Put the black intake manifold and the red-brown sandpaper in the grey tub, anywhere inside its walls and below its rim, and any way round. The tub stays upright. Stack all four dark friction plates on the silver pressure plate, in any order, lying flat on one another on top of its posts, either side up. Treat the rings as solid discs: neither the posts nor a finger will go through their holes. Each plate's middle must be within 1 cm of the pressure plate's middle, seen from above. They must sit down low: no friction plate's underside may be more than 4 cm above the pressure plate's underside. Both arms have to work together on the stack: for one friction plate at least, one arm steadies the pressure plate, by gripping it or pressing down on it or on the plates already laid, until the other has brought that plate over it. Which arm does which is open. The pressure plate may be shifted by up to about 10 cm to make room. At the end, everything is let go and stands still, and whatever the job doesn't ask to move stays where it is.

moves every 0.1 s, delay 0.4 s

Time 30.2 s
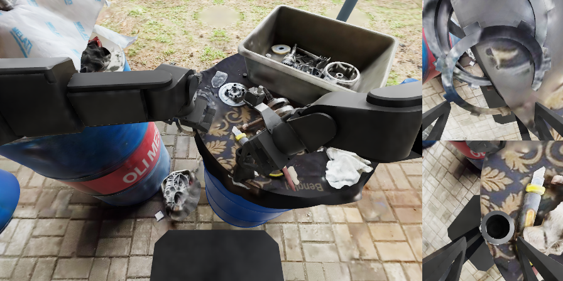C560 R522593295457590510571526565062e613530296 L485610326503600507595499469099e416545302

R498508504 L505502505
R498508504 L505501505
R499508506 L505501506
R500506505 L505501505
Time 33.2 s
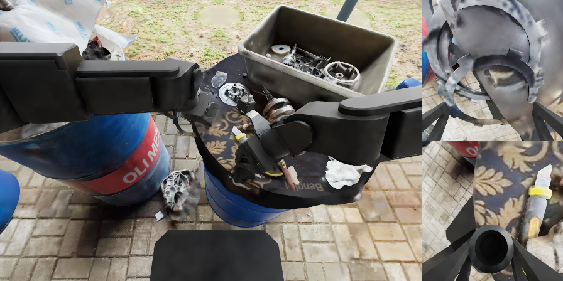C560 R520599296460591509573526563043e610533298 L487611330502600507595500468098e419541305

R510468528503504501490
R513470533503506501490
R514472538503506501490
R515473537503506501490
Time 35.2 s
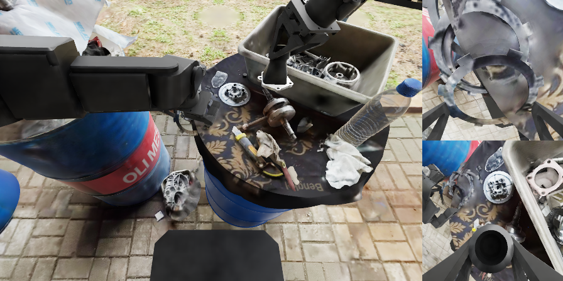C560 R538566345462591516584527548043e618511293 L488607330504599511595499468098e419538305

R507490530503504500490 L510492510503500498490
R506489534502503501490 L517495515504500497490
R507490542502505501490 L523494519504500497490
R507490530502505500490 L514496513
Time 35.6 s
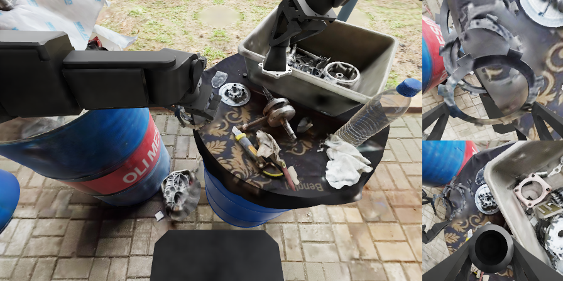C560 R540566356462591517586527544043e614511296 L489603332507598516595499468098e419537306

R509490529502505500490 L513497515503499499490
R508490534502504501490 L518497520504499498490
R508490542502505501490 L525497523504499497490e522507506
R509499538502505500490 L528497525504499497490e524508506
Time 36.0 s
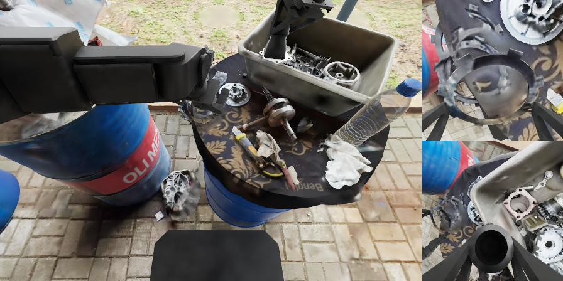C560 R542566367463591519587527541043e610511299 L495601336509598520594498467098e423537307

R510508534502506500490 L527500526503498497490
R507510523501504501490 L521504518502498498490
R504523511 L518502517502498498490
R503531504 L518501519503499498490
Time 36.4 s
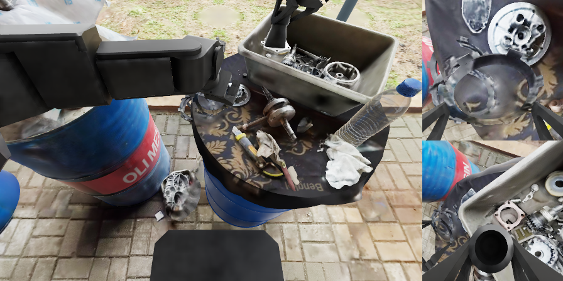C560 R544566379464591521588526539043e604511303 L503599343512596526594498466098e429538309

R501536501 L522502520503499498490
R499521500 L514502512
R499516501 L508503508
R499516502 L505504507501499499490
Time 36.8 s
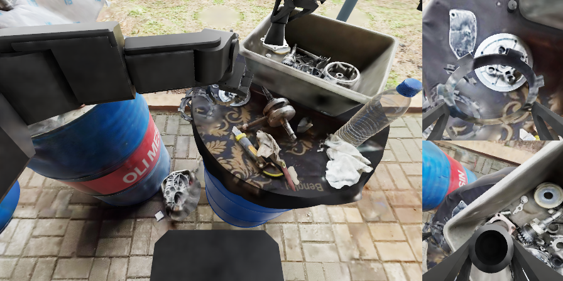C560 R547572387464590525590526536043e599514306 L511599351514595529594497466098e437540311

R500518502 L507504507
R500521499 L508504504
R500515500 L506503504
R500507501 L504502503
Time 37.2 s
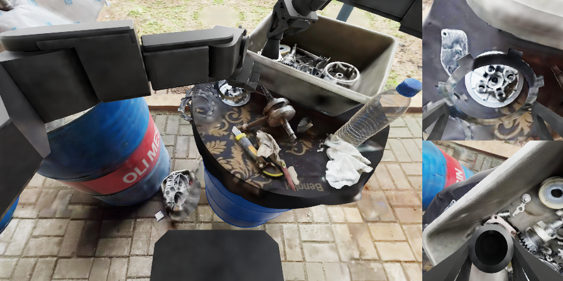C560 R547582387463590524589527536043e598520307 L516600355515594532594497466098e443540312

R499504501 L503504501
R499505501 L502505501
R498507501 L502506500
R499508501 L502505500
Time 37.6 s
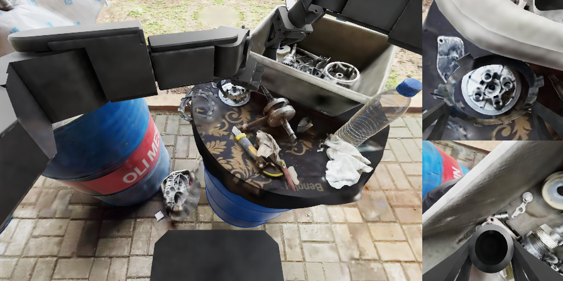C560 R547589387464590524590527535043e596523307 L519601357515594532594497466098e445541313

R499508500 L502505500
R500506500 L502504500
R500503500 L502503500
L502502500e500506498
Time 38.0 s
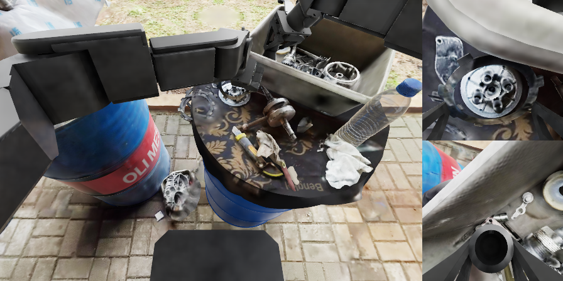C560 R547591387464590524590527536043e596525307 L519602358515594532594497466098e445541313

R498499501 L502501500e500506498
R499498501 L503503498
R499499501 L503502499
L502501499
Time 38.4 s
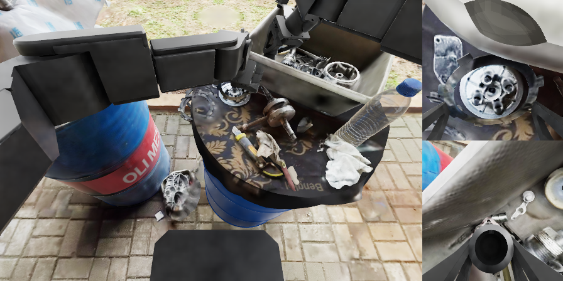C560 R547594387464590524590527535043e595526308 L518603358515593533594497466098e446542312

hold
hold
hold
hold
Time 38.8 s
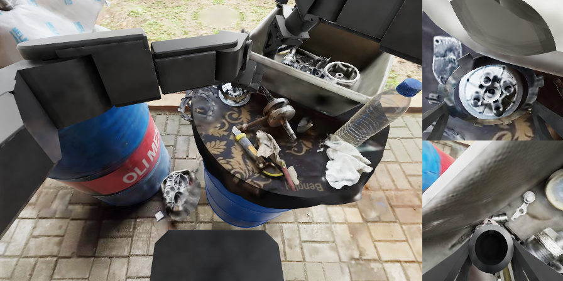C560 R547594387464590524590527536043e595526308 L519603358515593533594496466098e446543312

hold
hold
L500499500500500499514
hold
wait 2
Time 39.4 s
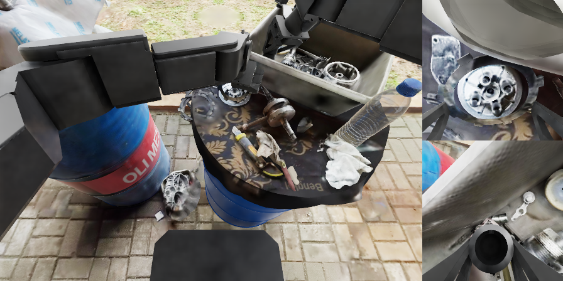C560 R547594387464590524590527536043e595526308 L519603358515593532594496467098e446544312

hold
hold
L499501500
L499503500
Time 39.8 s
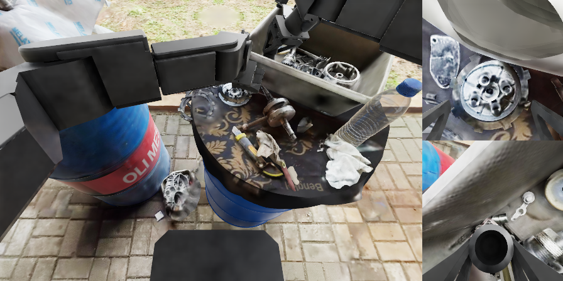C560 R547594387464590524590527536043e595526308 L519603357516593532594495467099e446544312

L499503500
L499502500
hold
L498500501
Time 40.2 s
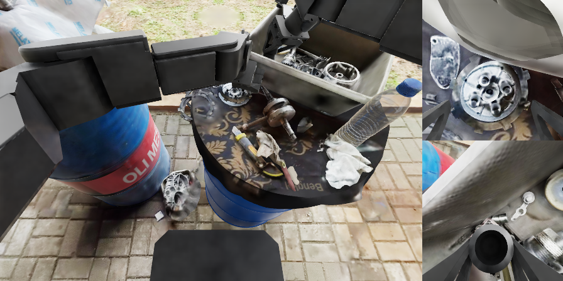C560 R547594387464590524590527536043e595526308 L520603358516593532594495466099e446544312

L498500501
hold
R500499500500500500522
R500499500500500500522
R500499500499500500517
hold
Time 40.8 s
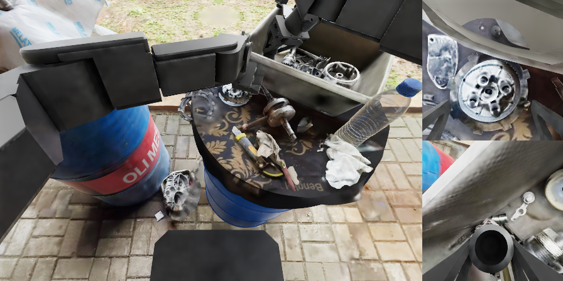C560 R547594387464590524590527536043e595526308 L520604357517593532594495466099e446545312

hold
hold
hold
R500485499 L498497496
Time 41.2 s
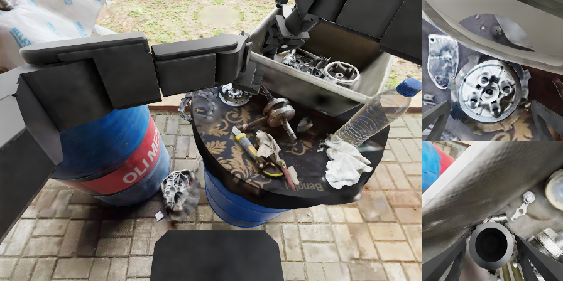C560 R547594387464590524590527536062e595526308 L520604357516593532594495466099e446545312

R500470500 L496494493
R499456502 L496492490
R500464503 L496493493
R502469494502498500500 L487492490500500501500
R501470483501496500500 L476491485498498502500
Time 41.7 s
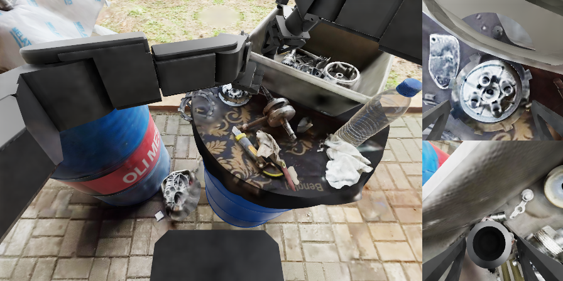C560 R547593387465591522590526534063e595525308 L519604357516593532594495467099e445544312

R499471486502495500500 L479492487
R496480480503493499500 L480493488499500502500
R493493468502489499500 L479494484497500503500
R492496459501486498500 L473493483497500503500
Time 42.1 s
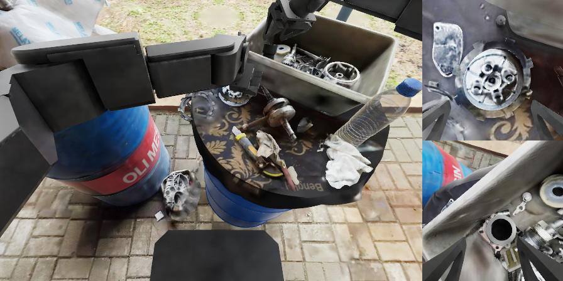C560 R546582385465591522590525536063e597519307 L516603353515594530595495469099e442544311

R498497475501492498500 L481494491
R496497475501491498500 L484498488498500501500
R495497469502489497500 L481501483497499502500
R496497461502488497500 L473504480496498503500
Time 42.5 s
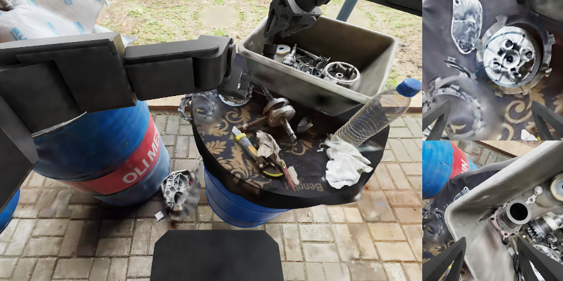C560 R543575376463591520585524547063e604516303 L507602348512596527596496472099e435543310

R497497472501492498500 L481503486497499502500
R496496473502491499500 L484503486497500502500
R495496468503489498500 L481506481495499503500
R496498460502488497500 L473509478494498503500
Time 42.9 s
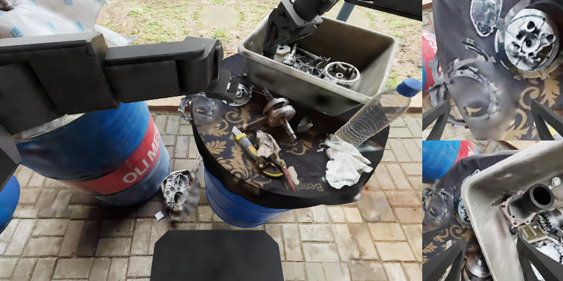C560 R541576365463592517579521558063e609515300 L499601344509597524597497475099e429542308

R497498472501491498500 L481506484497499502500
R497498472501490498500 L492503490
R500499469502489497500 L500500494
R500499462502488497500 L500500496
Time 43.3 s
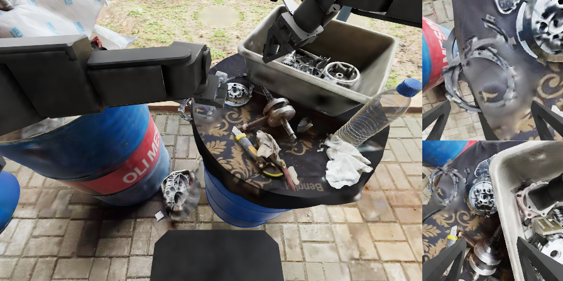C560 R539576353464592514571518568063e614514297 L492603339505598520598499478099e424541307

R503504462502486497500 L500500496
R507506461502484497500 L500500496
R510507471501489497500 L500500496
R511508471501488497500 L500500497
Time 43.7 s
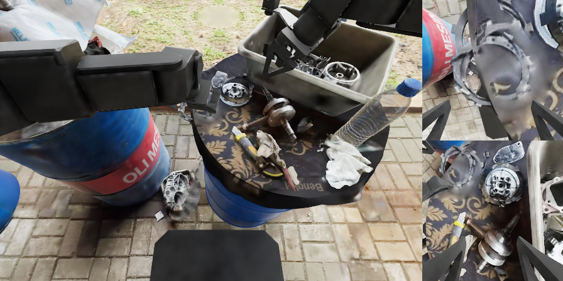C560 R537577342464593511561515578063e617513294 L489604337504598519598500480099e420542305

R511510468502485497500
R511510471500489498500
R512510470500489497500
R512513467501486497500
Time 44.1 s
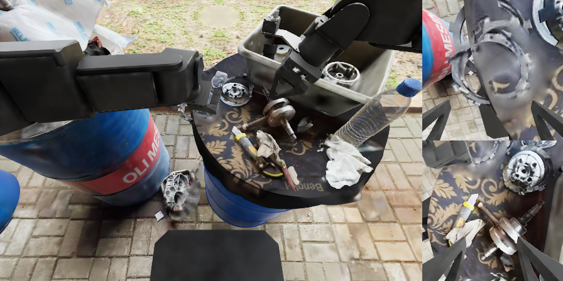C560 R538579330467594506545510589063e621513290 L489604336504598518598500479099e420542305

R510511469499489498500
R511513468499489497500
R511514465501486497500
R510513467499489498500
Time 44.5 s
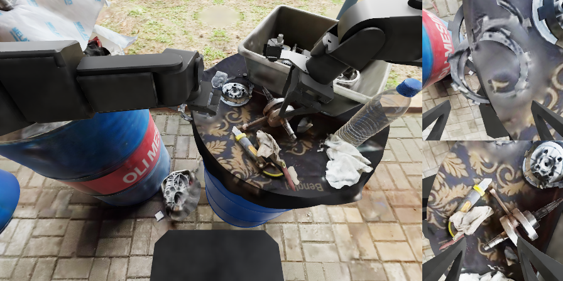C560 R542582320469595504527505596063e624513287 L489604335504598518598500478099e420542305

R510513467499489497500
R509513469500487497500
R509514467498488498500
R508514475499492498500
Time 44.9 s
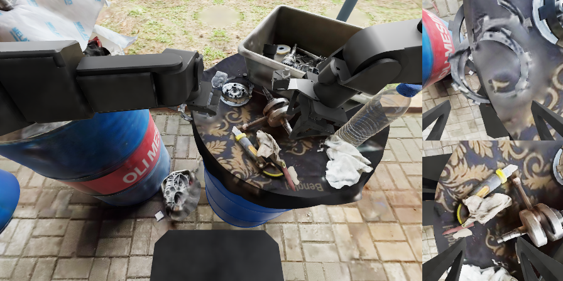C560 R545586309473596501510502599063e627514284 L489604335504598518598500479099e420542305

R506513480499494498500
R504512482499494499500
R503511485499495499500
R504509486498497499500
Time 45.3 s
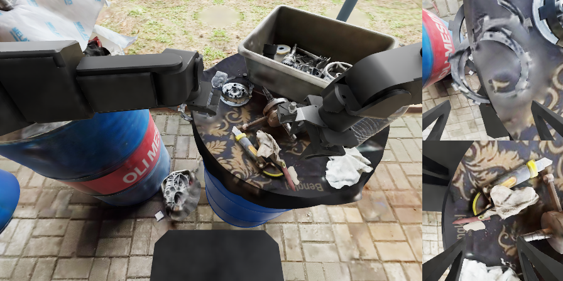C560 R548591300476597499493500600063e629515282 L489604335504598518598500479099e420542305

R503508488498497499500
R503507488499497499500
R503507488499497500500
R502507487499496500500
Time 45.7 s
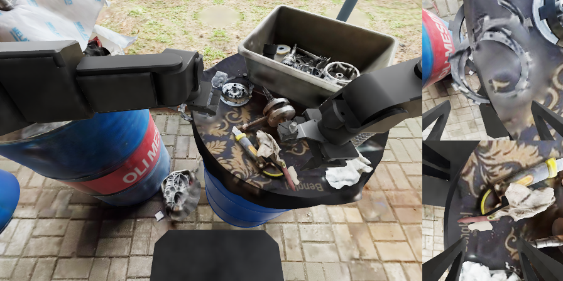C560 R549595296478598498486499599063e629517282 L489604335504598518598500479099e420542305

R503506490
R502503491
R502502493
R502502494
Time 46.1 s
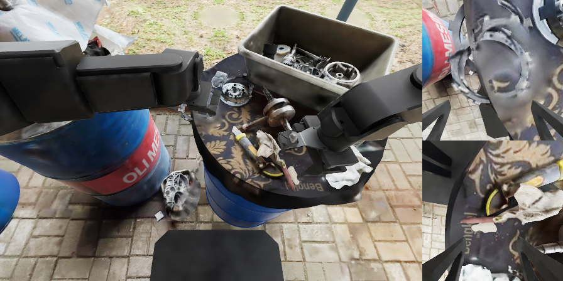C560 R549597294479598498482499598063e629518282 L489604335504598518598500479099e420542305

R503502494
R503502494
R502501495
R501500498
hold
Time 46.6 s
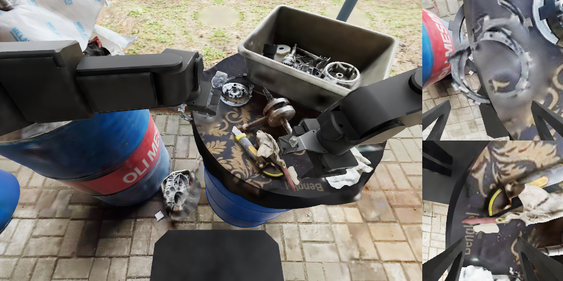C560 R549598293479598497480499598063e629519282 L489604335504598518598500479099e420542305

hold
hold
R501501498499501505530
R501502498498501510530
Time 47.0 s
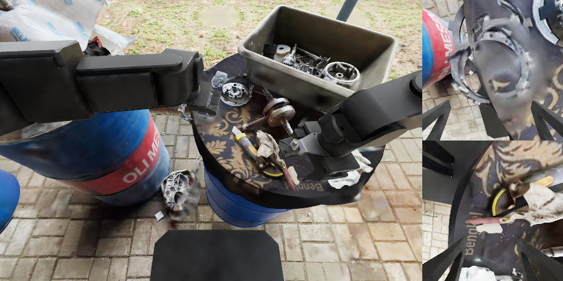C560 R550598292479598496480500598063e629519281 L489604335504598518598500479099e420542305

R505503500497503510517
R504504503498504510500
R503508507500503505500 L499507498
R504512507 L499515496
R500514506 L499518495
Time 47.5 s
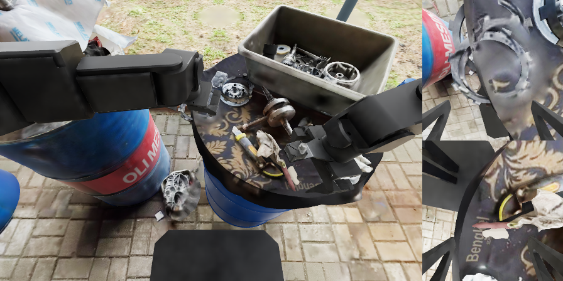C560 R549599288470595492479501598091e631520278 L489604335504598518598500479099e420542305

R500516505 L499515499
R498515504 L500507506
R497514505 L500505509
R498509504 L501503507
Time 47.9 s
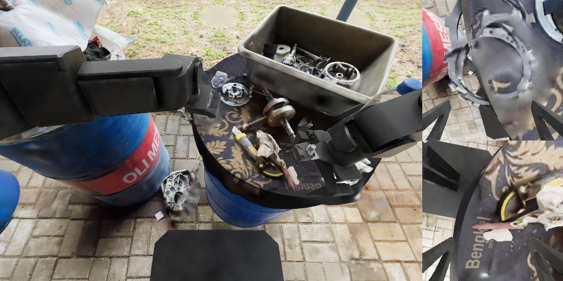C560 R551603288463593492481501598092e634522275 L489607334504598518598500478099e420543305

R497506503 L503501508
R495504503 L504500509
R493504502 L504500510
R495502502 L506499507
